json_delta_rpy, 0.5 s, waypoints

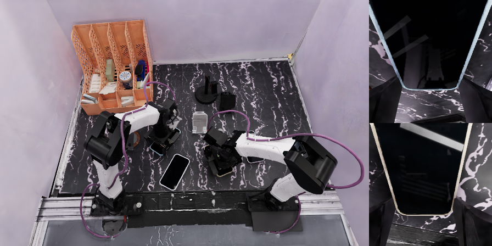R 146 -126 15, 17 7 -98, 37 -93 0, 76. L 246 150 13, -1 1 -100, -59 -81 0, 76. Camera -183 17 957, 50 1 -86, -2 -100 -3

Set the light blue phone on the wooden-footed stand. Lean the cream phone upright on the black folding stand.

{"right": {"position": {"x": 4.6, "y": -0.5, "z": 26.6}, "rotation": {"roll": 0.7, "pitch": -1.1, "yaw": -0.1}, "grip": 0.40}, "left": {"position": {"x": 2.7, "y": 1.1, "z": 25.6}, "rotation": {"roll": 0.0, "pitch": -1.0, "yaw": -1.3}, "grip": 0.39}}
